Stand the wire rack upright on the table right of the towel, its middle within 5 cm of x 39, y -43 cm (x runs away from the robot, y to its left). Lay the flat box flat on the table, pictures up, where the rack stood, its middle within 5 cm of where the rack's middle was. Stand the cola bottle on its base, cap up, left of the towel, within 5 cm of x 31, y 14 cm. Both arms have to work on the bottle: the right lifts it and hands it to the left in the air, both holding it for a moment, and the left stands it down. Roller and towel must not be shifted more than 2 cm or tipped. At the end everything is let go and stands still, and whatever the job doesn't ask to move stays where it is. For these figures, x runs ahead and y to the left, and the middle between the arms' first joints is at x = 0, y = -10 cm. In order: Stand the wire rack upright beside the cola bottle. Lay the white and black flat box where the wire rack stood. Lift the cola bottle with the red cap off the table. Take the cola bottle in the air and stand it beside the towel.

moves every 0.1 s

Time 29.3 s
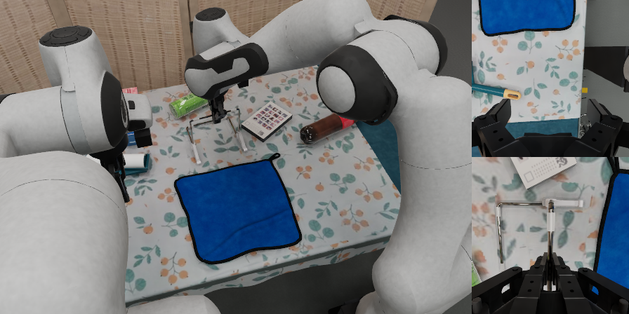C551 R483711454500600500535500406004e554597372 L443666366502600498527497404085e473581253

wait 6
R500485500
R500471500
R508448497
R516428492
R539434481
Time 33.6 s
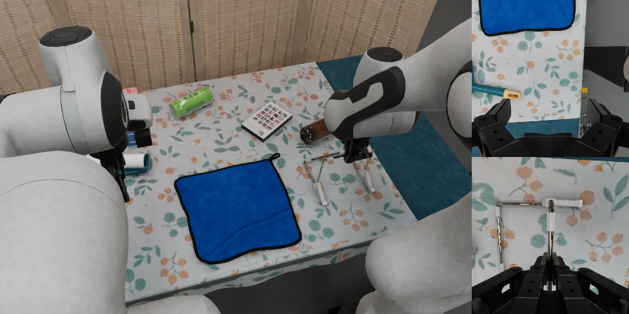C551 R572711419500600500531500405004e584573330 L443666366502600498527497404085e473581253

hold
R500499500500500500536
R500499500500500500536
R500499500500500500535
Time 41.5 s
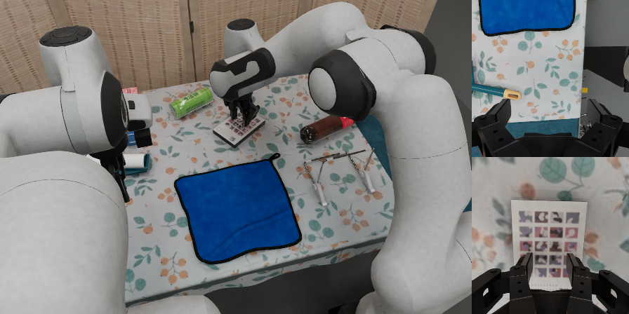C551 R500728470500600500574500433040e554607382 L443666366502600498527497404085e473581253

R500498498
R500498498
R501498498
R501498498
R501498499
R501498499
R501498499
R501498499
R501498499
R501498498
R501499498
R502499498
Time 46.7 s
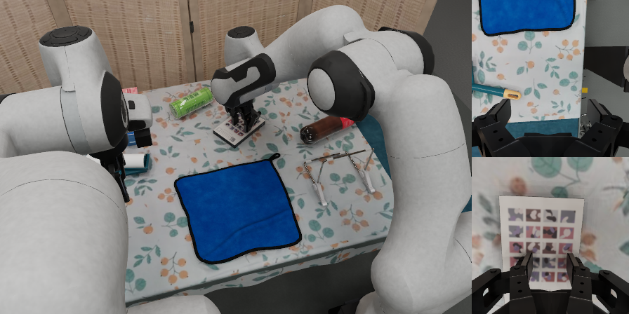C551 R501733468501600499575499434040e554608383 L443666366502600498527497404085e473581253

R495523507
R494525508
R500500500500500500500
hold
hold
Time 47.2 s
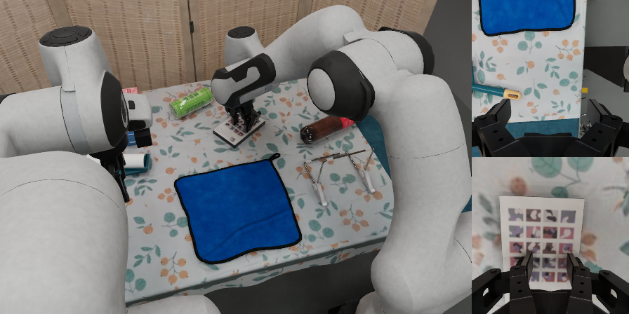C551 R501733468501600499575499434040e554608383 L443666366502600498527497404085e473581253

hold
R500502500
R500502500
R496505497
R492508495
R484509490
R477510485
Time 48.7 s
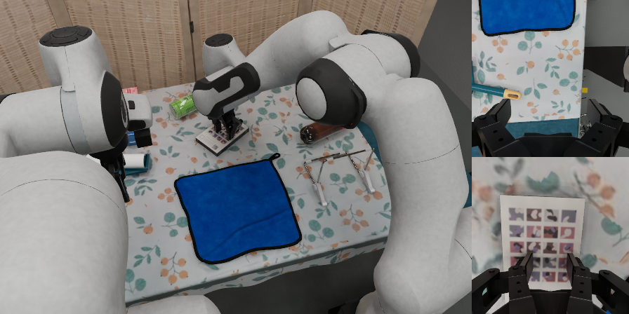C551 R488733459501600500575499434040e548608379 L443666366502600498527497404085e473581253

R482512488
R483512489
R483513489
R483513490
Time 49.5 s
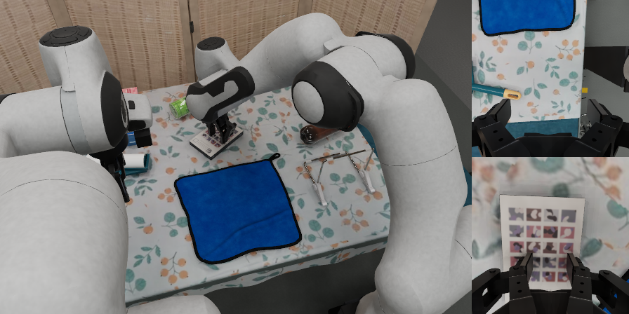C551 R483733456501600500575499434040e546608378 L443666366502600498527497404085e473581253

R491515496
R500500500
hold
hold
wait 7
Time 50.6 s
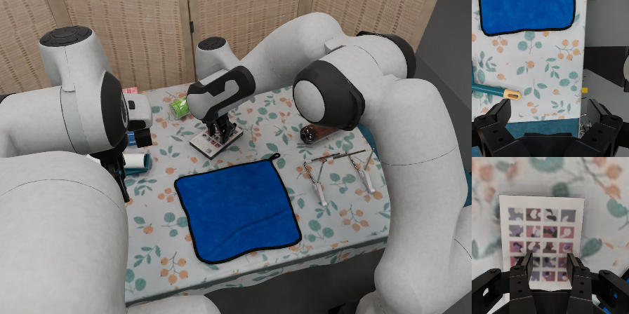C551 R483733456501600499575499434040e547608378 L443666366502600498527497404085e473581253

hold
hold
hold
R500487500501500499540
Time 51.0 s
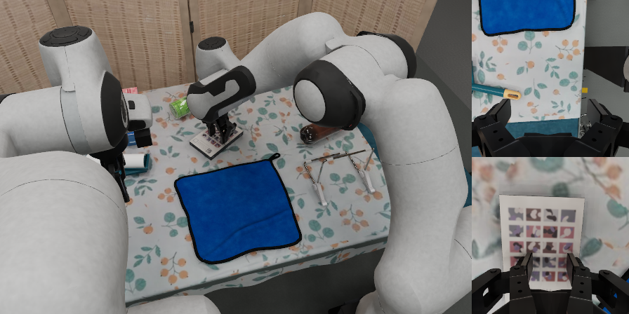C551 R483733456501600499575499434041e547608378 L443666366502600498527497404085e473581253

R500473500500500499540
R507450500500501499540
R514431501500502500530
R536432503501504501518
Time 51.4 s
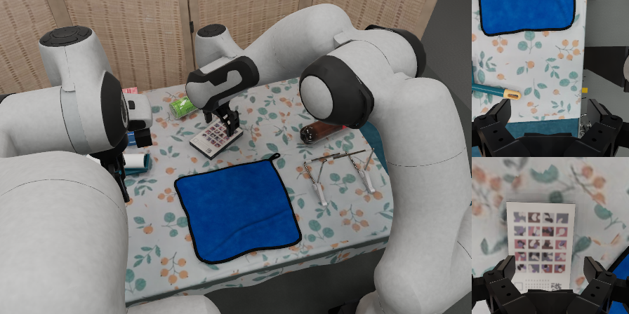C551 R486722458502600500574498433082e550603376 L443666366502600498527497404085e473581253

R555442503500507501506
R573464501500508501500
R581482500499509502500
R583493500499509502500
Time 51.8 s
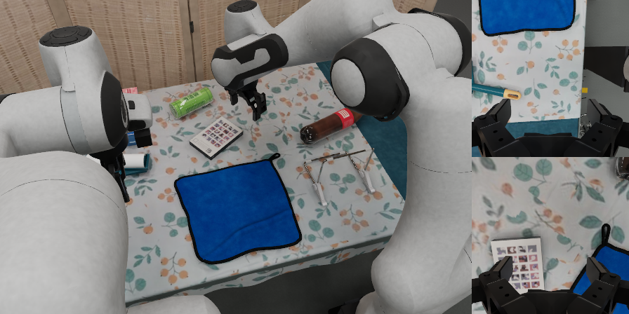C551 R508710460504600500567497426085e560593370 L443666366502600498527497404085e473581253

R580496502500508503500
R576495503500508504500
R574492504501508505500
R573490505501509506500
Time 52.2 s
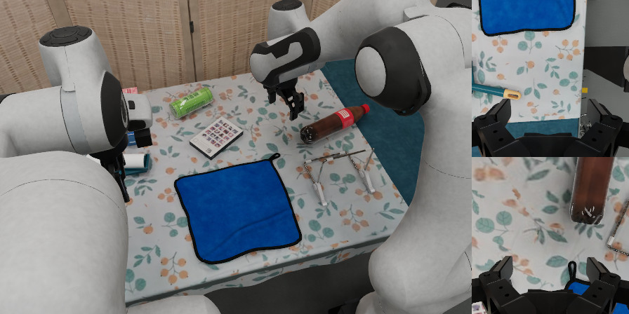C551 R534711462505600499559496420085e568588368 L443666366502600498527497404085e473581253

R573489506501509506500
R565490506501508505500
R557490506502507505500
R541492505502505505500
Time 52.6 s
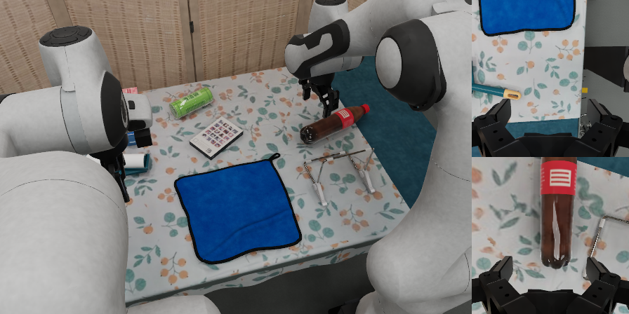C551 R557709464505600498551496414085e575586366 L443666366502600498527497404085e473581253

R529492505502504505500
R513493504502502505500
R501493504502500505500
R494494503502499505500
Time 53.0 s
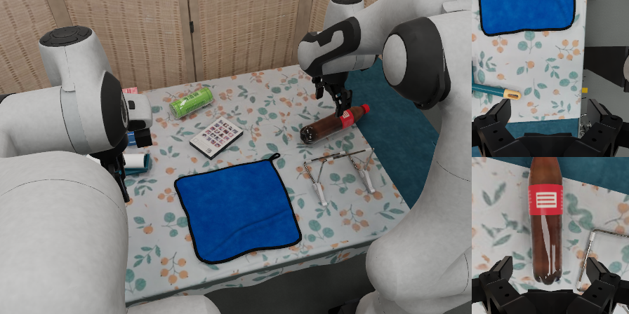C551 R564709465505600498548496412085e577585365 L443666366502600498527497404085e473581253

R493494503502499505500
R493494503502499505500
R493493503502499505500
R494494502502499504500
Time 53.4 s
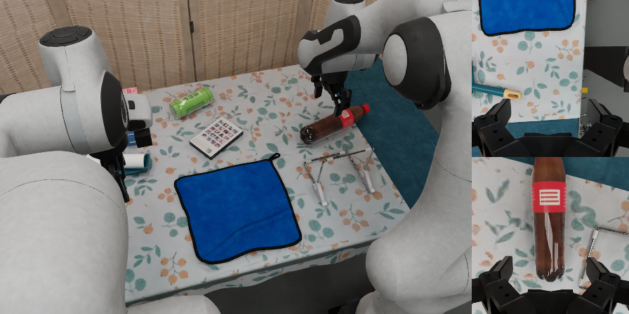C551 R563708465502600499549498413085e577585365 L443666366502600498527497404085e473581253

R497495501
R498498500
hold
hold
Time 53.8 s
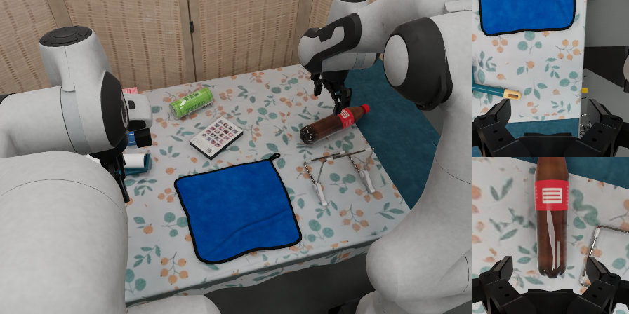C551 R562707465500600500549500413085e577584364 L443666366502600498527497404085e473581253

hold
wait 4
R501511501
R501521501
R501540501500499500500
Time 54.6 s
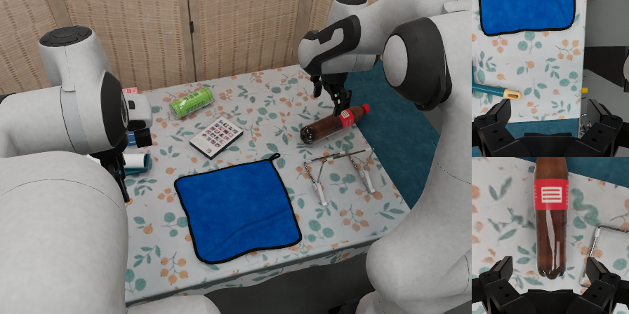C551 R562709465500600501549501413085e576585365 L443666366502600498527497404085e473581253

R502556501
R502561502499498499500
R502560503
R501549504
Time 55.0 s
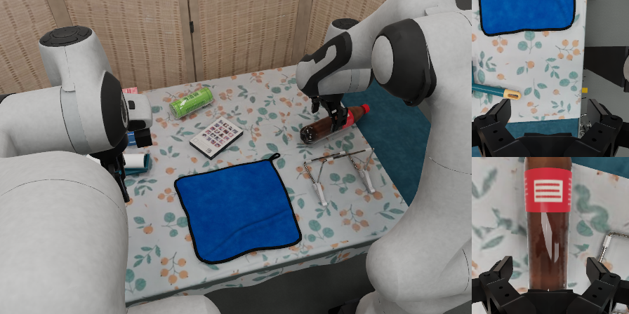C551 R563725463501600500550500414085e575590372 L443666366502600498527497404085e473581253

R500538505
R500525506500498500500
R499517507
R499510508
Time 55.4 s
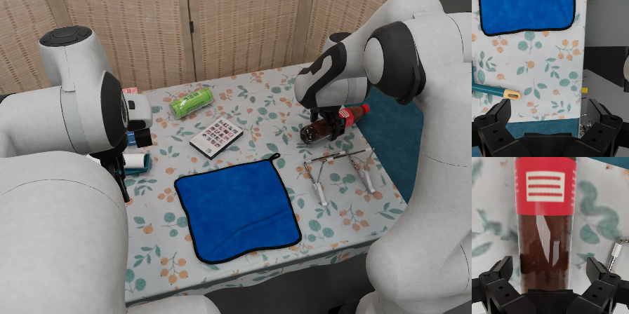C551 R563733463501600500551500414085e574593376 L443666366502600498527497404085e473581253

R498506508
R498505507
R498505507
R498505507
R498505507
R499505506
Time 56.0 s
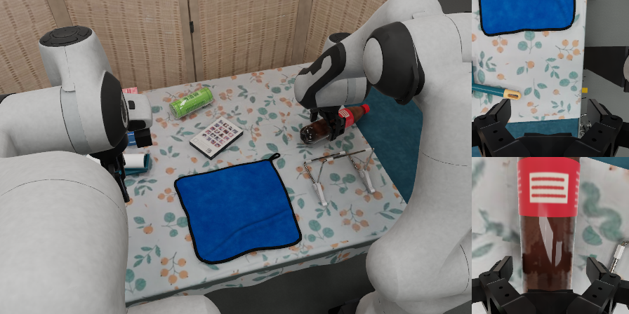C551 R563733464501600501552500414085e574594377 L443666366502600498527497404085e473581253

R499504505
R499503503
hold
hold
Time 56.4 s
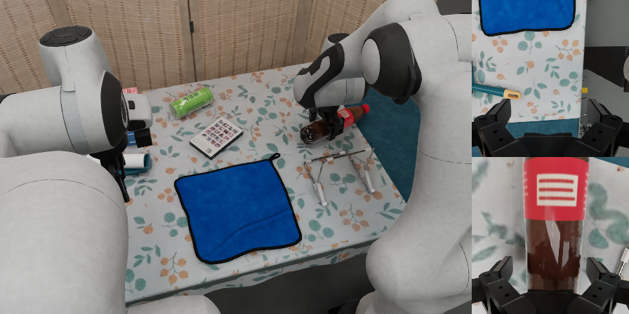C551 R563734465501600501552500414085e574595378 L443666366502600498527497404085e473581253

R500498498
R500498498
R500498498
R500498498
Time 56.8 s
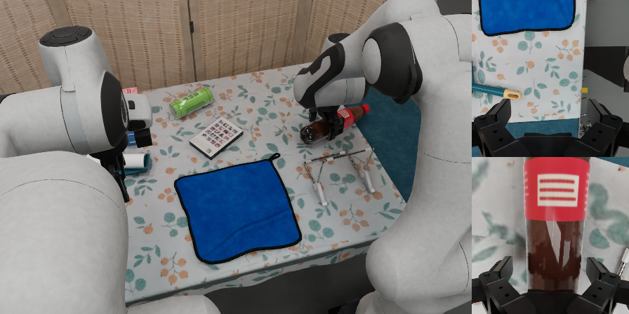C551 R563735465501600500552500414085e574595378 L443666366502600498527497404085e473581253

R500498498
R501498498
R501498498
R501498499
R501498499
R501498499
R501498499
R501498499
R500498499
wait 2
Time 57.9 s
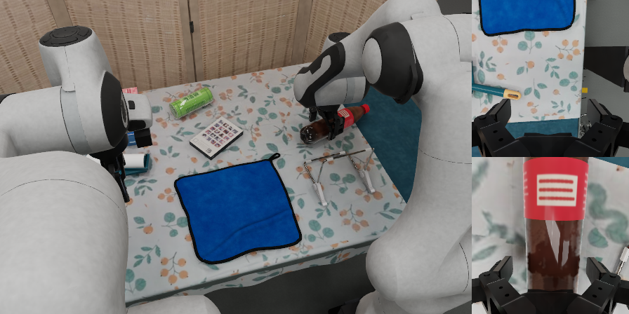C551 R563734465501600500552500414085e574595378 L443666366502600498527497404085e473581253

hold
hold
hold
R500501499500500500460
R500501499500500500460
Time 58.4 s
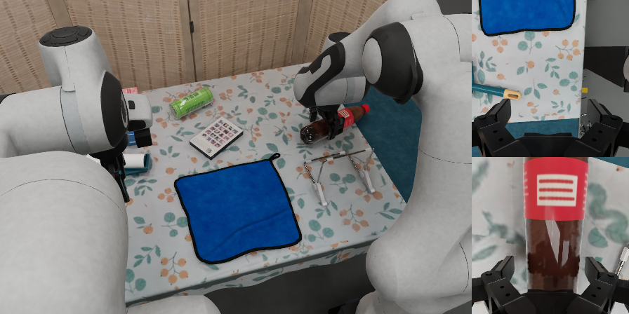C551 R563734465501600500552500414074e574595378 L443666366502600498527497404085e473581253

R500501499500500500460
R500500499500500500460
R500500499500500500460
R500501499500500500460
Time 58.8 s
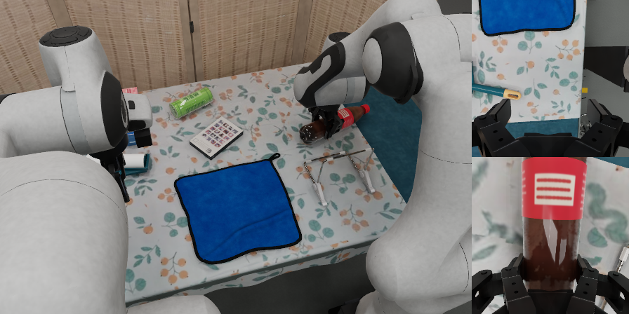C551 R563734465501600500552500414053e574595378 L443666366502600498527497404085e473581253

R500501499500500500460
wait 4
R500487499
R500473499
R500447500
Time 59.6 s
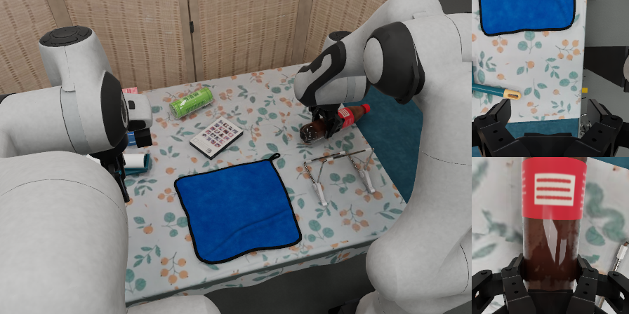C551 R563731465501600500552499414053e575593376 L443666366502600498527497404085e473581253

R500426501
R498411499
R497406496501498499490
R488411488503494498490
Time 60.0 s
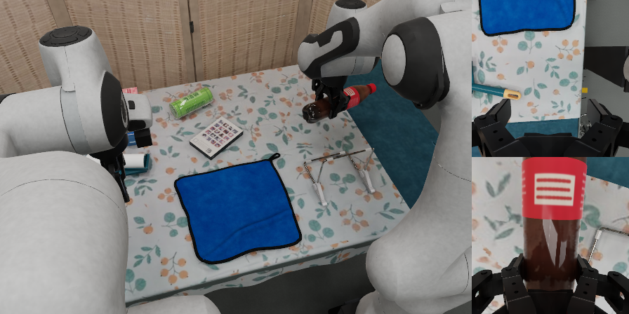C551 R562708464500600500553500415053e577584364 L443666366502600498527497404085e473581253

R478419481504491498490
R463436469505485497490 L502501508496498495500
R452449460506481496490 L505502515493495491500
R444467452506478496490 L509503529487491482500
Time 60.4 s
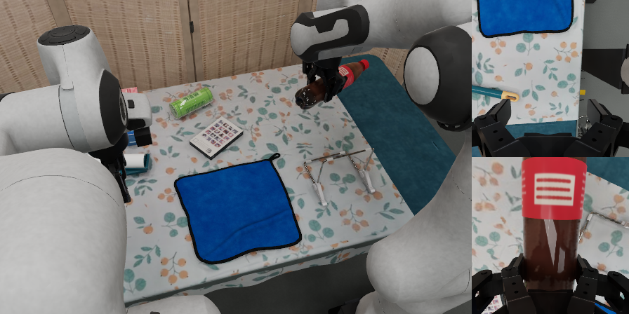C551 R551688456502600505565503424053e578577348 L444666366506600496528494404085e472580256

R440479447507476496490 L511504543481487475500
R440489446508475496490 L511505555477485471500
R440494448509475496490 L510508562475485470500
R441495449510474497490 L510510566474485470500
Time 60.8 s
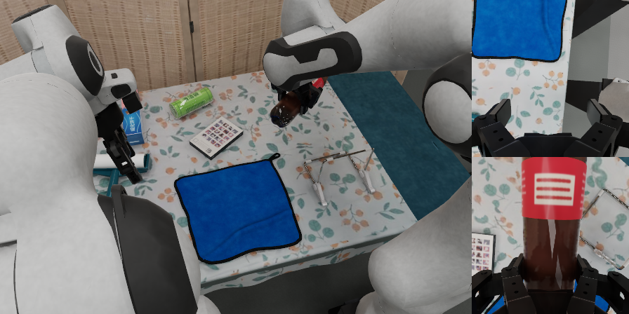C551 R532685439504599511582503443053e577574335 L448666376535592481536468412085e465574279

R440495451510474497490 L511510565474485470500
R440494452510474497490 L511509564475485471500
R439493452510474498490 L511507563476485471500
R438492453510474498490 L509505561476486471500
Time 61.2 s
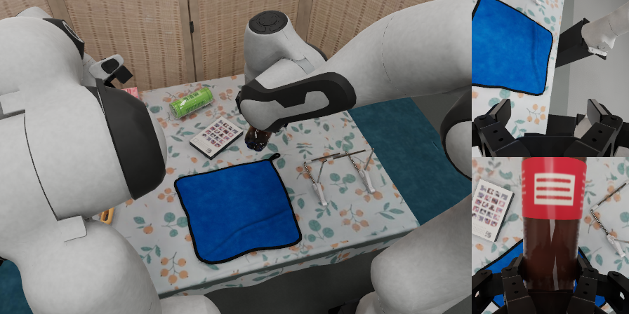C551 R513685422503598520595503468053e577573326 L453668391564570469534438429085e455577310

R437492453510475498490 L508504560477486471500
R436492454509475498490 L505504560477486471500
R435492454509475498490 L504505559477486471500
R440492459509478499490 L503505554479487474500
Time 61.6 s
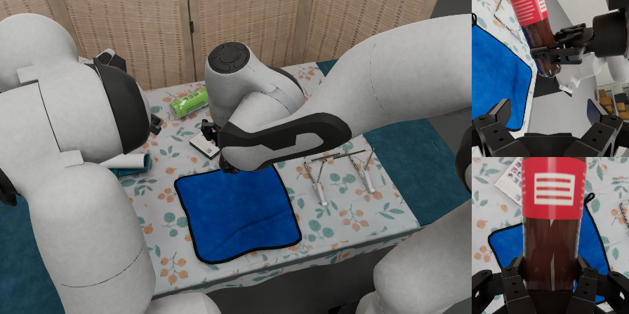C551 R494685406500596528600501495053e576573322 L458669406586540469521416450085e446588331

R445492464508480500490 L502506549481489476500
R456493473506486501490 L501504540485492481500
R463493481505489501490 L501501533489494485500
R474494492504495502490 L499499523493496490500
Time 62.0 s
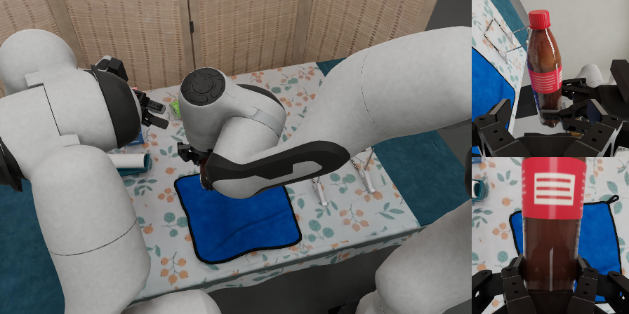C551 R484684395497595532599498513053e575573320 L459671416594518473508407465085e440599342

R481494500502498502490 L498496516496498494500
R485494504501501503490 L497495511498499497500
R487494505501501503490 L497495509
R487494505501501503490 L497496508
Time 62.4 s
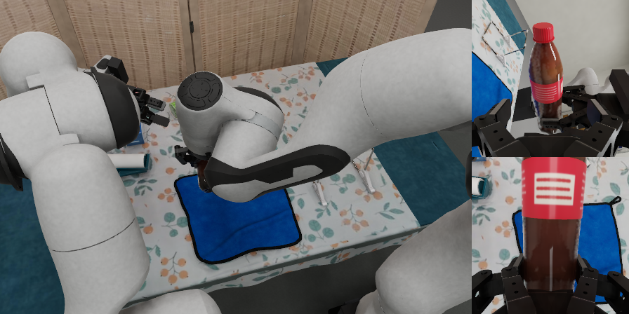C551 R483684394497594533599498515053e575573320 L459670418595516473506406466085e439601344

R487494505501501503490 L497497507499499497500
R488496505501502502490 L498499506
R491498503 L498501505
R494502501 L499503503
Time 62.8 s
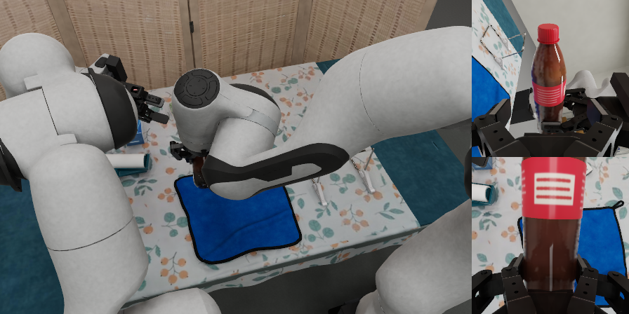C551 R480682395495594535599500514053e575573321 L458670419595514474505406467085e438602344

R497503501 L500502502
R499503501
hold
hold
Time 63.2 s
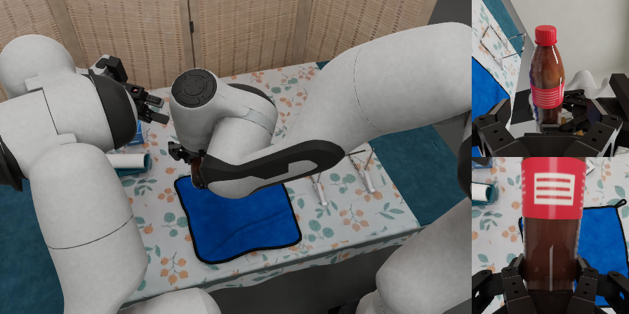C551 R479683396495594534599500514053e574573322 L458670419595513473504406467085e437603345

R501498499
R502498499
R502498499
R502498499
R502498499
R502498499
R502498499
R502498499
R502498499
R502498499
R502498499
R502498500
hold
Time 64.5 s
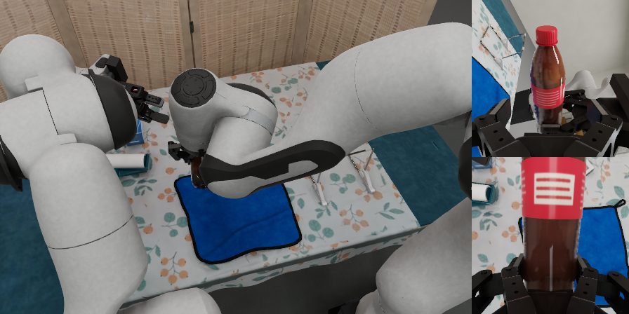C551 R479683396495594534599500514053e574573322 L458670420595513473504406467085e437603345

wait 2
R501502499
R501502499
R501502499
R501502499
hold
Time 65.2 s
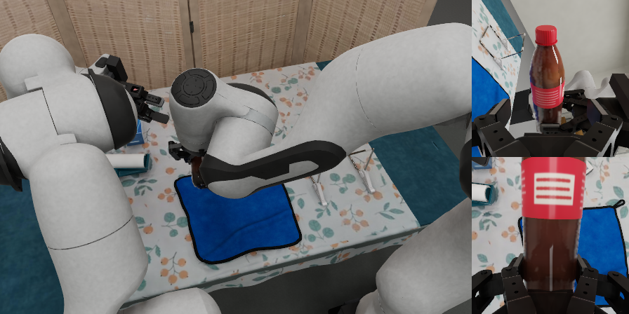C551 R480683396496594534599500513053e574573322 L458670419595513473504406467085e437603345

hold
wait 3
L508503498
L517505495500500501500
L533508491499500502500
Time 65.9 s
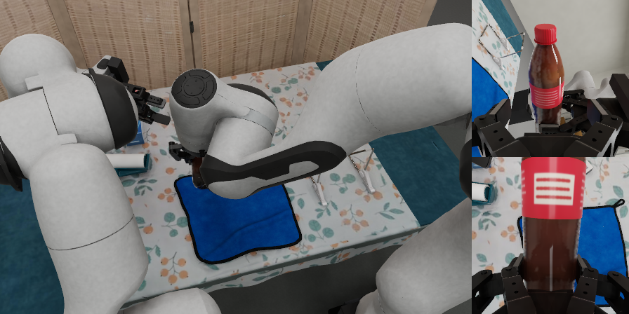C551 R480683396496594534599500513053e574573322 L460670418595513473504405468085e439602344

L545510488499501502500
L549509486
L548508486500501501500
L539506489
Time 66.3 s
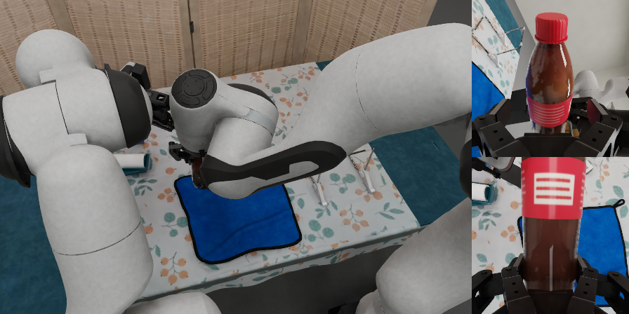C551 R480683396496594534599500514053e574573322 L474673415595514471505405471085e444598343

L530505491
L520503495501499499500
L513502497
L508501500
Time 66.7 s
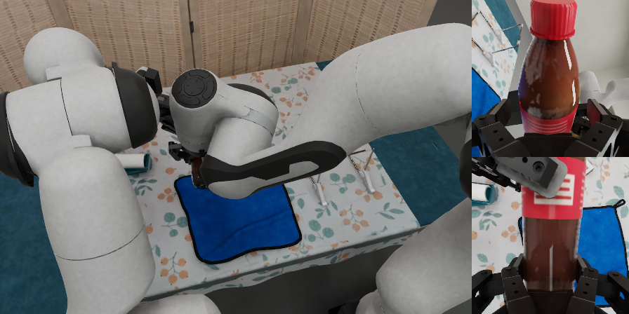C551 R480683396495594534599500514053e574573322 L480674412594514470505404472085e447595341

L505501502
L504501503503499500500
L504501504503500500500
L503500503
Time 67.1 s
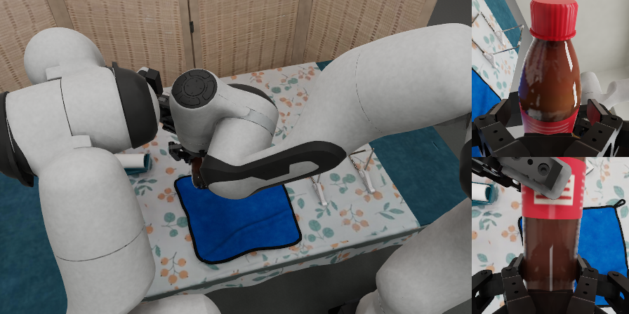C551 R480683396495594534599500514053e574573322 L480674412595514471506404471085e447595341

L502500502
hold
hold
hold
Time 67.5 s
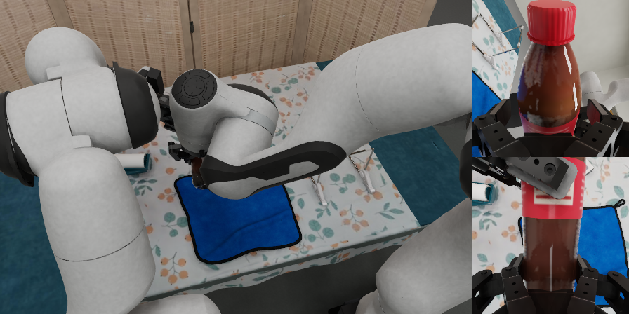C551 R480683396495594534599500514053e574573322 L481674413595515471505405470085e447595341

hold
L499500501500500500460
L499500501500500500460
L499500501500500500460
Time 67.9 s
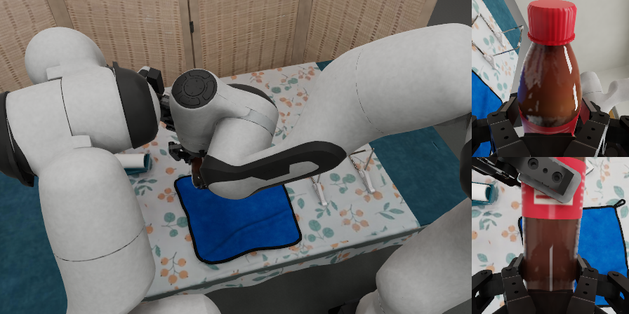C551 R480683395495594534599500514053e574573322 L481674413595515471505405470061e447595341

L499500501500500500460
L499501500500500500460
L499501500500500500460
L499501500500500500460
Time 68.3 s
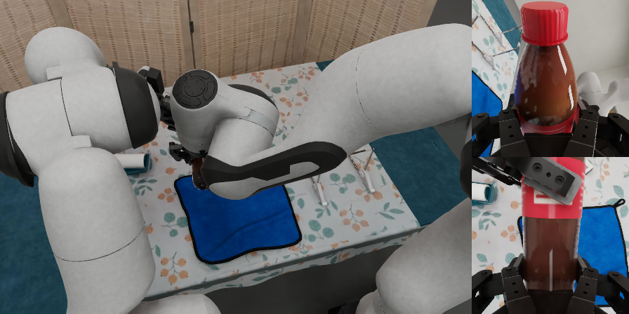C551 R480683395495594534599500513053e574573322 L481674413595515471505405470052e447595341

L499501500500500500460
hold
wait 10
R499499501500499500532
R499499501500499500532
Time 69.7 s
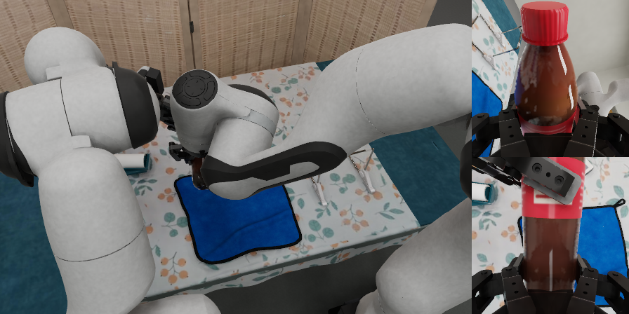C551 R480683395495594534599500514057e574573322 L481674413595515471506405470052e447595341

R499499501500499500532
R500500500500500500523
R502503500499500500512
R503505500 L502500499
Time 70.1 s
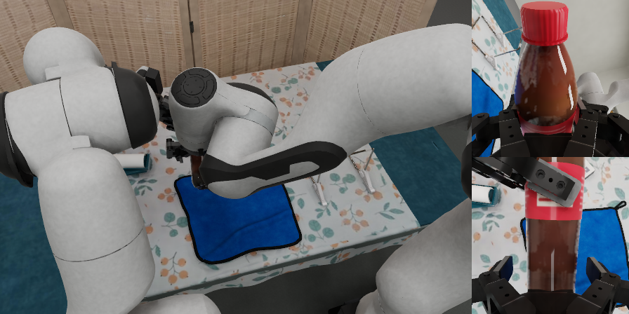C551 R479682396494594535599501514085e574573321 L480674413595515472506405469052e447595341

R503505500 L502500499
R503505499
R503504499
R502504499
R501502500
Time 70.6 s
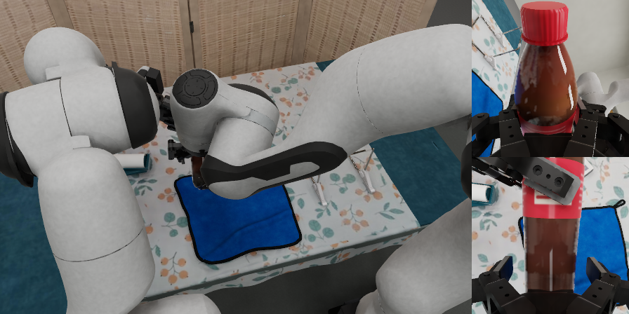C551 R480683396495594534599500514085e574573321 L481674413595515472506405469052e447595341

hold
R500489496
R500477492
R504457487
